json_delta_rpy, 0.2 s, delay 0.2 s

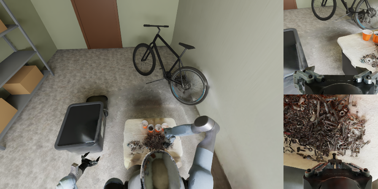R 377 -199 55, -9 -2 -100, 20 -98 0, 6. L 302 456 238, 77 -30 -56, -37 -93 0, 103. Camera -48 61 1356, 67 -3 -74, -5 -100 -1

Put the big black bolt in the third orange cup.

{"right": {"position": {"x": 47.3, "y": 12.2, "z": 14.7}, "rotation": {"roll": 0.7, "pitch": -3.4, "yaw": -4.3}, "grip": 0.00}}
